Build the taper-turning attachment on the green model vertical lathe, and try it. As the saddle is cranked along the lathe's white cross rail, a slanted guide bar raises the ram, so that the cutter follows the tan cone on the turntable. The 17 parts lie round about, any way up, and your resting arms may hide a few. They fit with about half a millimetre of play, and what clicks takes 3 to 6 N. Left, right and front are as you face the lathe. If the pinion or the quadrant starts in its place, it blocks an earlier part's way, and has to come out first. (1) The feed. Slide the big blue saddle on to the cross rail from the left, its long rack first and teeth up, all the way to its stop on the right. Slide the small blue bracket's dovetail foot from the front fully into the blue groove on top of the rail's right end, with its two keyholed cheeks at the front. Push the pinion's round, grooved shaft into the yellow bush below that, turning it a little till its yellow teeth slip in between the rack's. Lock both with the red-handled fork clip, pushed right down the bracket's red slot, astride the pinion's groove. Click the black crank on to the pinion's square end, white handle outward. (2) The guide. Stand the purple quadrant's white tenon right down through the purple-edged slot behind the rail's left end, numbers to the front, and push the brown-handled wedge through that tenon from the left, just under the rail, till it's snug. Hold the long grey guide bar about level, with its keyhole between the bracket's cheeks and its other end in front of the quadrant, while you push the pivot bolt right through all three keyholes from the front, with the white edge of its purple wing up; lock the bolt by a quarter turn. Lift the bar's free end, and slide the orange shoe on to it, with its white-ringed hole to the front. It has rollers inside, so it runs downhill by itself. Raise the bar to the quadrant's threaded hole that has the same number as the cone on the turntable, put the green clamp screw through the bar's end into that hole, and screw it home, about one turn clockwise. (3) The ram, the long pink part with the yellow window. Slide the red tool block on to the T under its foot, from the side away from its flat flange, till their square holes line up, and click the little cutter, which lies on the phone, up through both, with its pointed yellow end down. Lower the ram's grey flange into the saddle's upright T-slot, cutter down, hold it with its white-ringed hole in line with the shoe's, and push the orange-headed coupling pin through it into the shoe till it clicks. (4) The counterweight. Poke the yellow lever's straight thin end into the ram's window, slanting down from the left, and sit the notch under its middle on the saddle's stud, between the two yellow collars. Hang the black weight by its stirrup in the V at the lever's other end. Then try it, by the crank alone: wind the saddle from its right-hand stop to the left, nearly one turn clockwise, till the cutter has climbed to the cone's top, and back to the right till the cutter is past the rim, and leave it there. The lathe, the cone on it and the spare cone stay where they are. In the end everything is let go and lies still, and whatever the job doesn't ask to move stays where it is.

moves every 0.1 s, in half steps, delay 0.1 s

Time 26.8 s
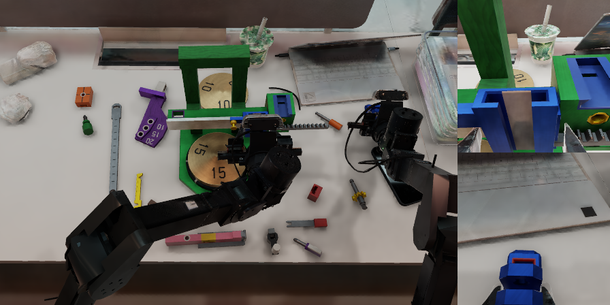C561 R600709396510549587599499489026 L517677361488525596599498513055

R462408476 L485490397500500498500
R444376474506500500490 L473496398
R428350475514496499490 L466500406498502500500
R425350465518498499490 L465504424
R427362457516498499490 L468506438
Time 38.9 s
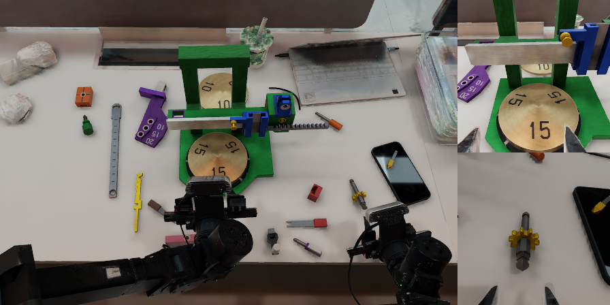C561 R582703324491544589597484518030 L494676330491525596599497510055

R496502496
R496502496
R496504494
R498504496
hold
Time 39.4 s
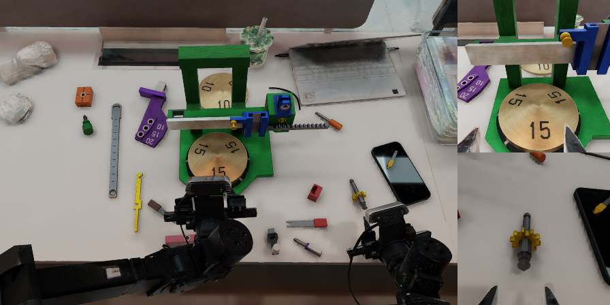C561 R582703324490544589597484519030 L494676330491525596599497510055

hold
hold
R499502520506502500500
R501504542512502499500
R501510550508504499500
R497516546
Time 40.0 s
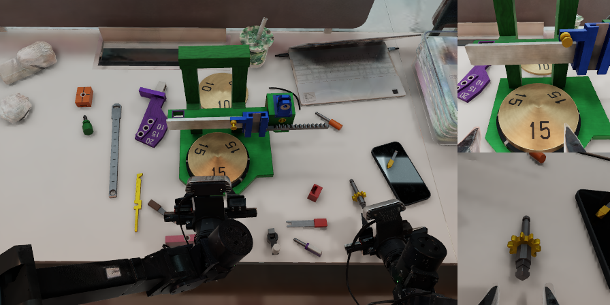C561 R582705330490542590597483519030 L494676330491525596599497510055

R496520536500502500500
R496518530
R498512524500500502500
R499512518
R499506510
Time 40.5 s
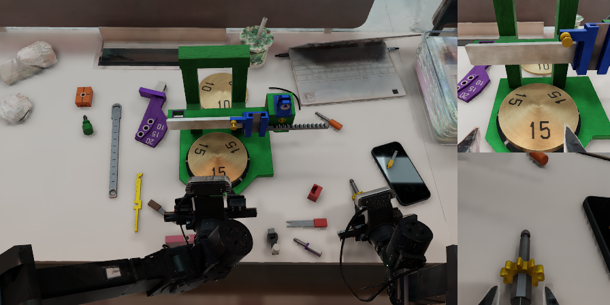C561 R581710336490542590597484519030 L494676330491525596599497510055

hold
R498498502500500500470
R498500500500502500470
R500502500498502500485
R502500500498502500487
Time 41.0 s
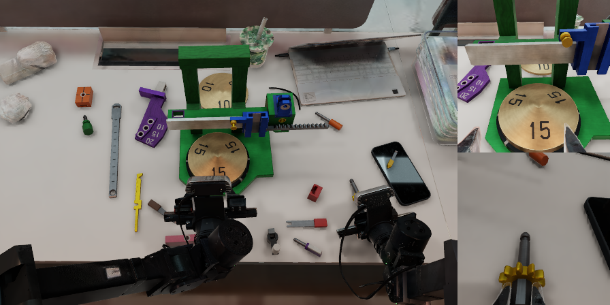C561 R580710337490542590597484518014 L494676330491525596599497510055

R500502498498500500487
R500502498498500500487
hold
hold
hold
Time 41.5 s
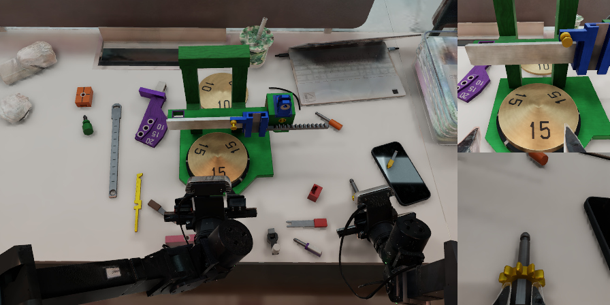C561 R580710337490542590597484518014 L494676330491525596599497510055

hold
R508496495494506502490
R515488491490514503490
R490458503498516506490
R459428521511512507490
R424418525521510513490
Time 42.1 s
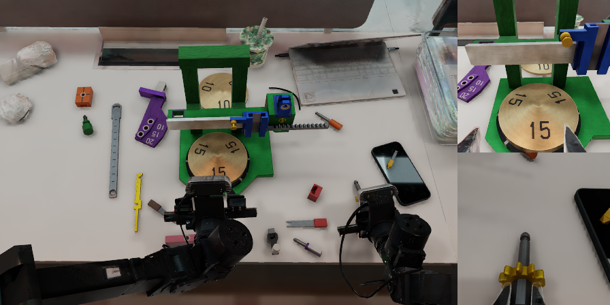C561 R578704337496545589598487512014 L494676330491525596599497510055

R407424520521514517490
R399426517521516521490
R397420521524516524490
R404422533524512524490
R411428540522510523490
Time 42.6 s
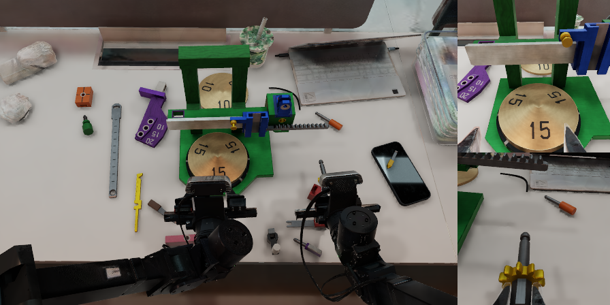C561 R552688341496531595600499505014 L494676330491525596599497510055

R423442543517508519490
R433452543513506517490
R442462536511502515490
R450466531511502511490
R472474530509502507490
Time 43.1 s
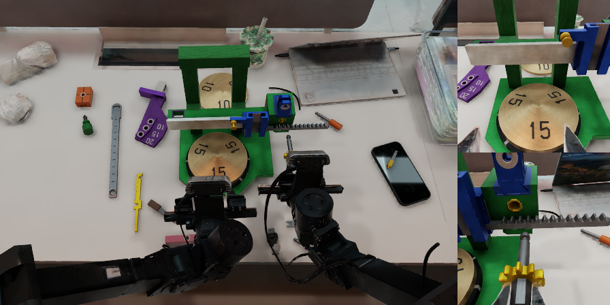C561 R535680349495523597600509503014 L494676330491525596599497510055

R490478533506504506490
R499484522506504504490
R503486512504502504490
R503486508506502504490
R503486508506502504490
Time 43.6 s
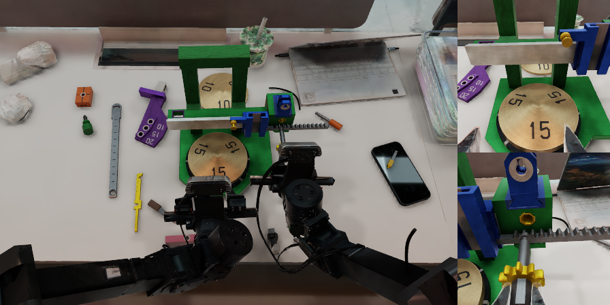C561 R534679352495523597599510503014 L494676330491525596599497510055

R500484506506502504490
R500482506506502504490
R500484506506502504490
R500490504
R502494502
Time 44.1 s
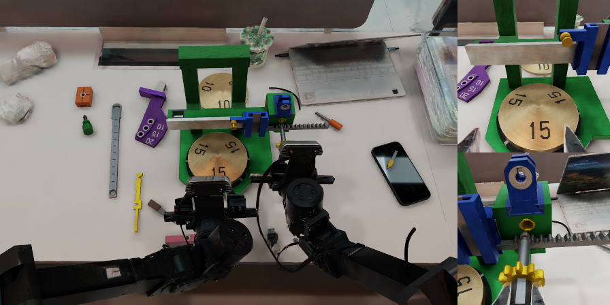C561 R534677353495520598599512502014 L494676330491525596599497510055

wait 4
R500500502
R500500504500500502490
R500500506
R498500506498498502490
R496500504
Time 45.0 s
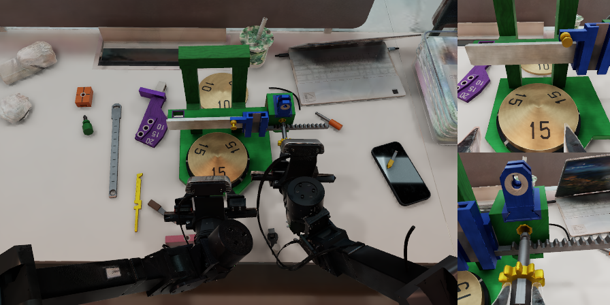C561 R534677354496519598599513501014 L494676330491525596599497510055

R496504504
R498506502
R498506504
R498504504
R496504504
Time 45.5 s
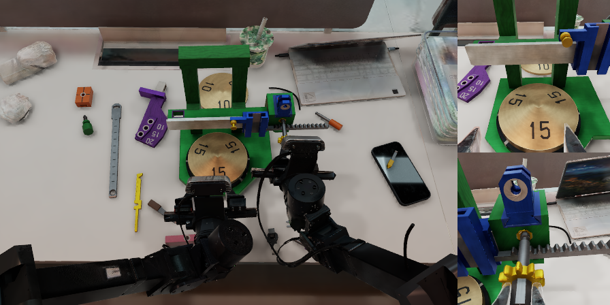C561 R534676355496519598599513502014 L494676330491525596599497510055

R496504504
R496504506
R499502508
R499500508
R499498510500500500490
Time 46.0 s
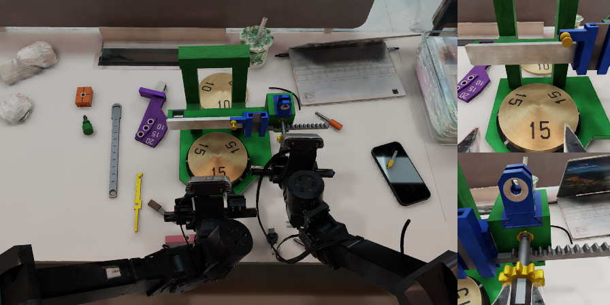C561 R534677357495520598599513502014 L494676330491525596599497510055

R499498514
R499496512
R499496512
R499496514502500502490
R499496514
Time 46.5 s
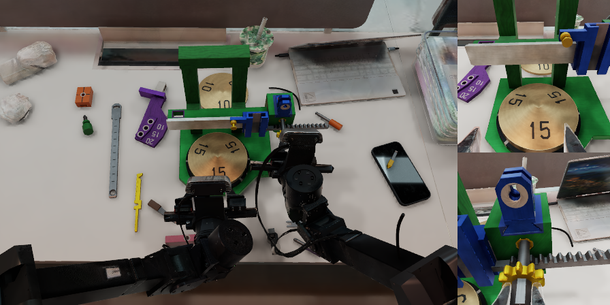C561 R534677360496520598599513502014 L494676330491525596599497510055

R499496514
R499496514
R501496512
R501496512
R499496516
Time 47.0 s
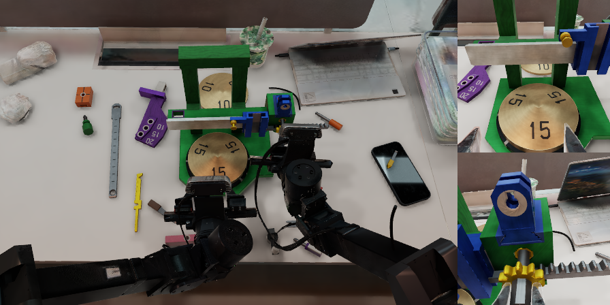C561 R534677362496520598599514502014 L494676330491525596599497510055

R499496514
R499496512
R499496514
R499496512
R499498512
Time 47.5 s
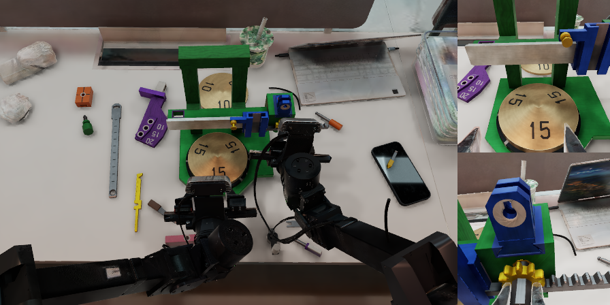C561 R534677365496520598599514501014 L494676330491525596599497510055

R499498514500498498490
R497498512
R498500506
R500500500500500500490
hold
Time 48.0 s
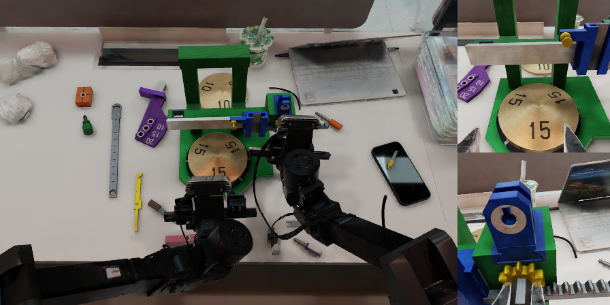C561 R533677367496520598599514501014 L494676330491525596599497510055

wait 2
R500500500500500500514
R500500500500500500509
R500502500500500500506
R500506498
R500506498
R500506498
R500506498
R500506500
R500506500
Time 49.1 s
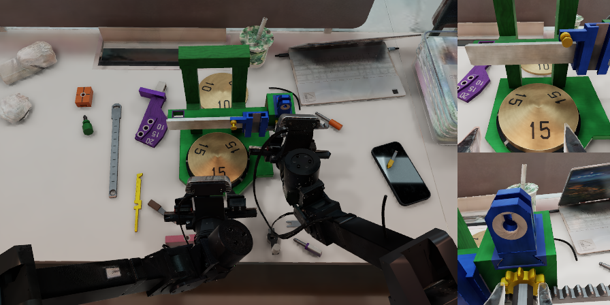C561 R533676367496519598599514501023 L494676330491525596599497510055

R500504498
hold
hold
R502508472494500498500 L515488513496516502500
R504514444488500497500 L528478526490532503500
R498470448488496507508 L529452538494542498500
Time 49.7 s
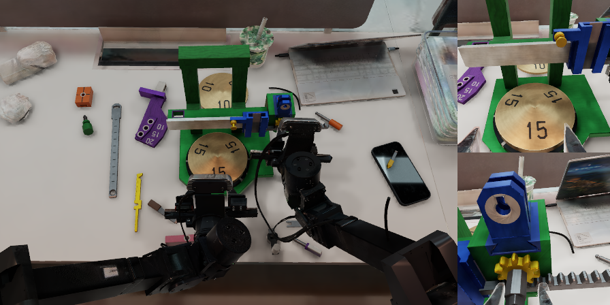C561 R534679362496524597599513501023 L496675332499529596600498502055

R492428464489494515508 L525432544500546496500
R509450481472496524508 L521418541508544493500
R527500490454500529500 L516414531512544493500
R549564483436510534500 L509422521514536495500
R552592472428516539500 L503426516518528495500
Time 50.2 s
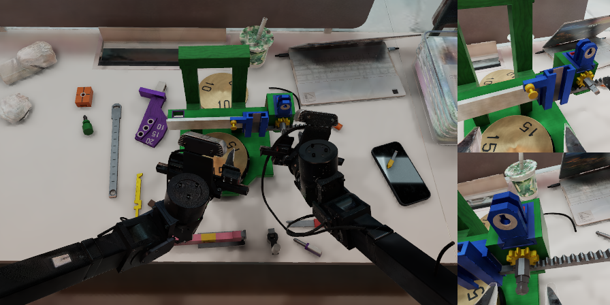C561 R539674358491547588595530493033 L498658342530525592595493471055

R552594462429522541500 L495442512516518497500
R549592455431528543500 L493450511512512497500
R544580445433532543500 L498470506508506499500
R540570439435536543500 L504484502
R534556436437540540500 L504494500
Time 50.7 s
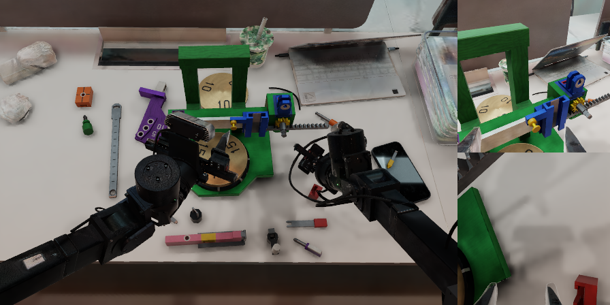C561 R553695347487583554575544450033 L496649344537517591593495464055

R531550432439542540500 L504494500
R527538430440544538500 L504494500
R525528430440544536500 L504494500
R518516437444542534500 L504494500
R516508441448542532500 L502494500
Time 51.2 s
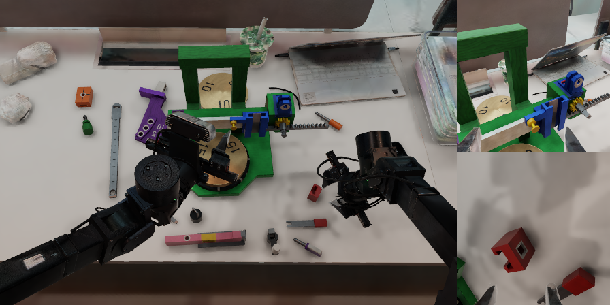C561 R562705332475595518538527412033 L496649344537517591593495463055

R511502451456538525500 L502496500
R507498457459534523500
R504494466467528518500
R504492470473524516500
R505490480481518513500
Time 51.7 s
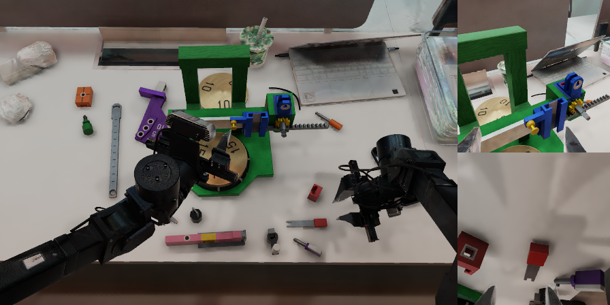C561 R564705324464593501513506401033 L496649344538517591593495463055

R505492488485514511500
R501494492490508507500
R495496492494502504500
R493498492
R496496494
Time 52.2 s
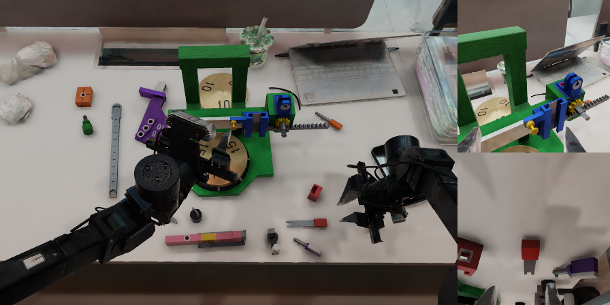C561 R566704322460592498505500400034 L496649344538516591593495463055

R496496494
R496498494
R496500496
hold
hold
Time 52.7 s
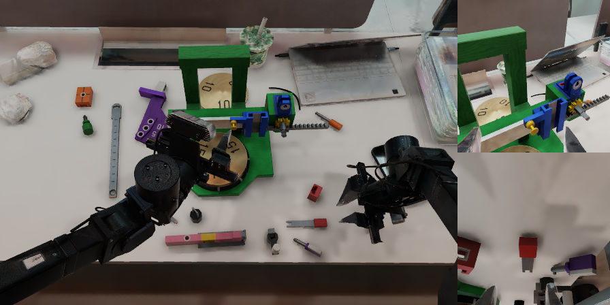C561 R565704322459591497505499400034 L496649344538516591593495463055

hold
R492520507502502500500
R483538513504504498500
R478548507
R478548501
R484540497500502498500
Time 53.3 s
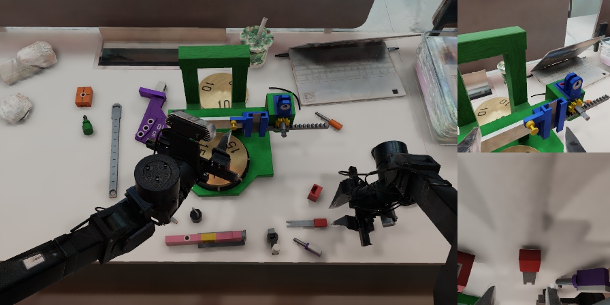C561 R561711322459591498504499400034 L496649344538516591593495463055

R488534499
R490526499498500498500
R494522496
R498512496
R502506500
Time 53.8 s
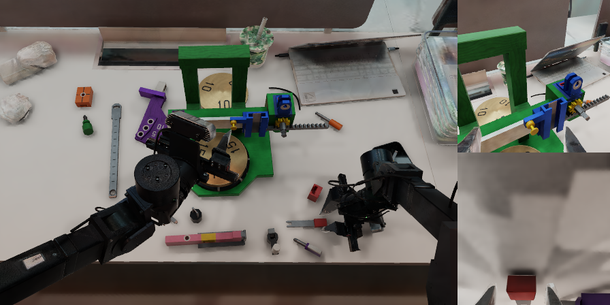C561 R558717321459591496504498400034 L496649344538516591593495463055

R502504502500500498473
R502504500500500498473
R502502500500500498486
R502502500500500498489
R502502500500500498489
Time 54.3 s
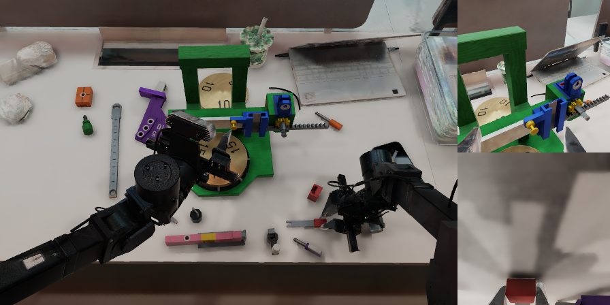C561 R558717321459591496504497400019 L496649344538516591593495463055

R504502500500500498489
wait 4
R504476494498498498490
R505452488496496496490
R500418504510488495490
R496396526524480496490
R492378537536476494490
R490368535540474493490
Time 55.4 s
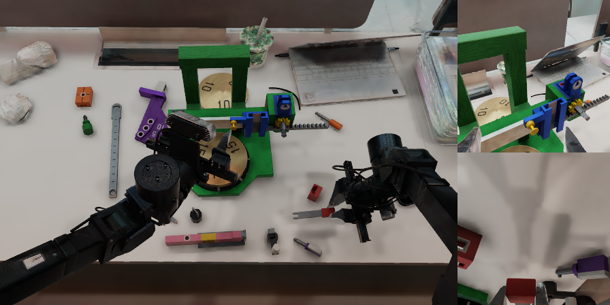C561 R560699326465594504513509401018 L496649344538516591593495463055

R494360526543472491490
R496358522547470487490
R496354526553468482490
R494350534561466478490
R489356547566464473490
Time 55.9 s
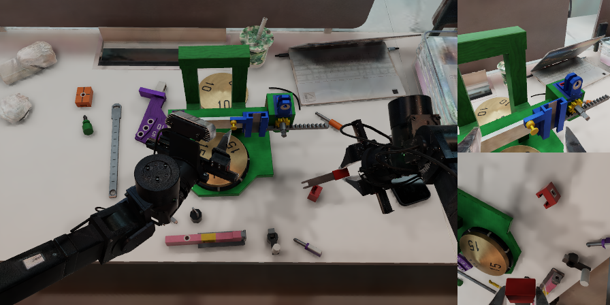C561 R560664335474590535538543418018 L496649344538516591593495463055

R488362557570464469490
R483376573572468465490
R479386582570470463490
R474394590569474459490
R470398596569476457490
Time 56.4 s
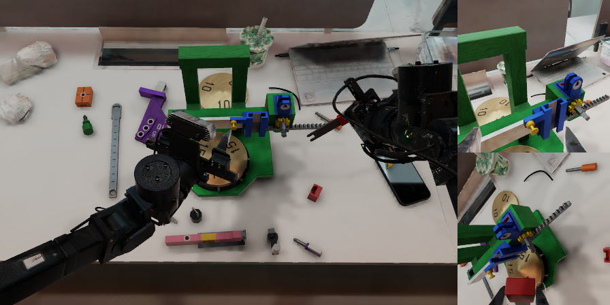C561 R555637352483568572570559460018 L496649344538516591593495463055

R467400598569482455490
R460398597569484453490
R448430588556484446490
R439466578544484441490
R444524560520486445490
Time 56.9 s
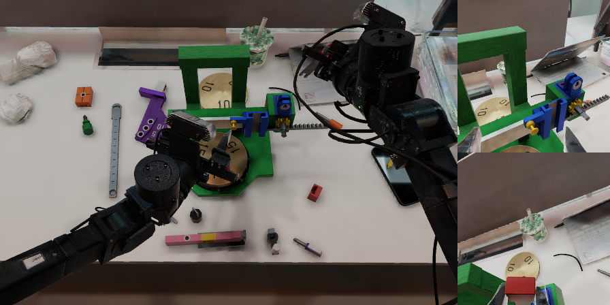C561 R545623371492540591592539492018 L496649344538516591593495463055

R455560545503490452490
R466568530495492462490
R473562522494494468490
R477544516499494478490
R479536513501494484490
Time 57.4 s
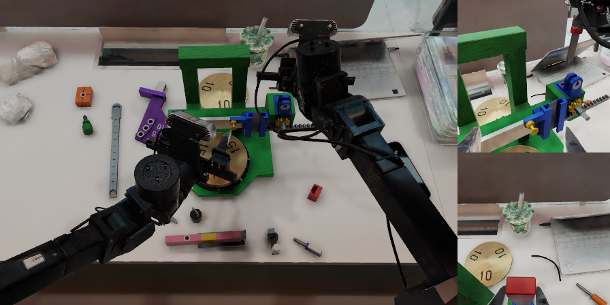C561 R535643379499546589600502500018 L496649344538516591593495463055

R485526509501494492490
R490522505
R494506504
R494488504506498504490
R496480502504498504490
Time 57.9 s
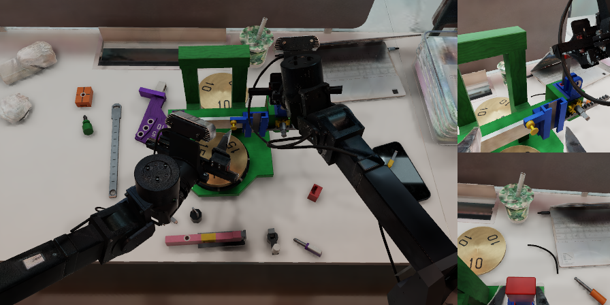C561 R533651380500548588600497502018 L496649344538516591593495463055

R496480502504498504490
R496480502506498504490
R494482504506498504490
R494484504504498504490
R496488500
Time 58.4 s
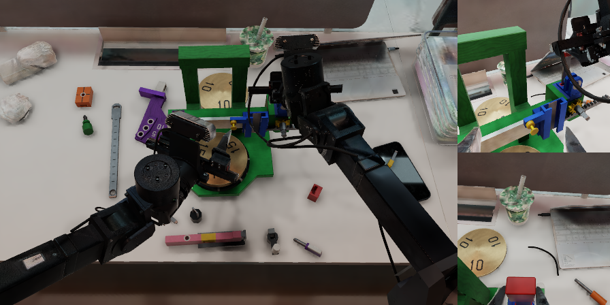C561 R532649380499547588600498502018 L496649344538516591593495463055

R498492500
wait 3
R502498500502500498490
R502502500
hold
R502504500
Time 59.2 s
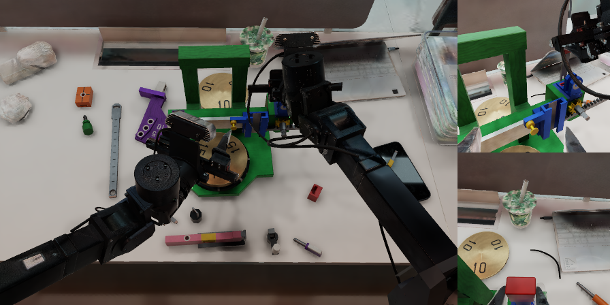C561 R532649380498546589600499503018 L496649344538516591593495463055

R504502500
R502504500
R502502500
R502502500
hold
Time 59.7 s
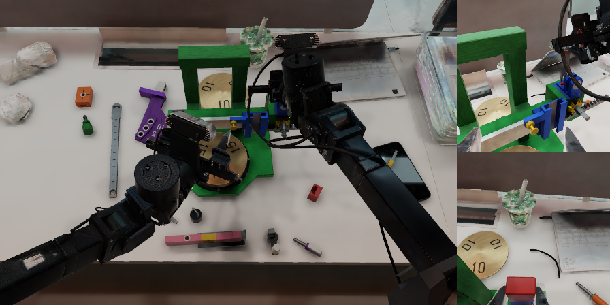C561 R532649380498546589600498503019 L496649344538516591593495463055

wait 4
R500502498
R500504498
R500504500
R500504500
hold
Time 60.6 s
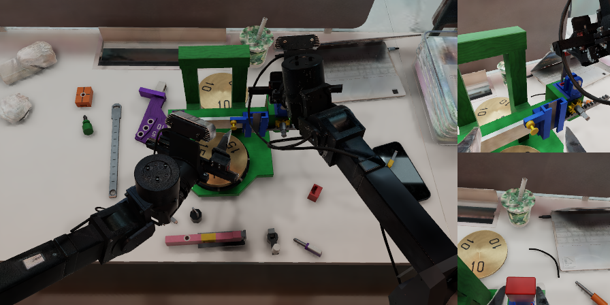C561 R532650380499546589600498503019 L496649344538516591593495463055

R500504500
R500504500
R500506500
R500504500
R500504500
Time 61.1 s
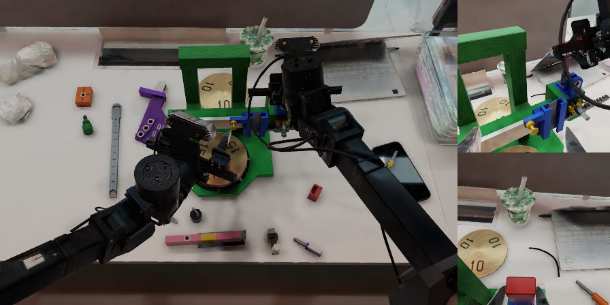C561 R532651380499546589600498503019 L496649344538516591593495463055

R500506500
R500510500
R500512500
R500518500498500498490
R500524500
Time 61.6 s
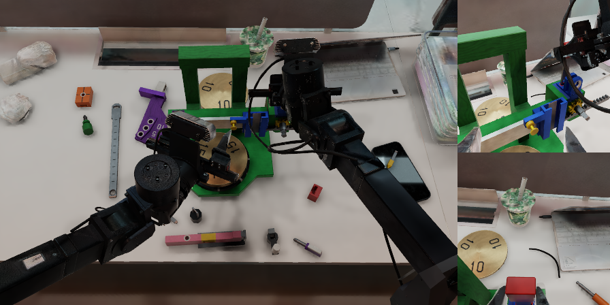C561 R533651380498545589600498503019 L496649344538516591593495463055

R500524500
R500528500
R500536502494500498490
R500500500500500500490
hold
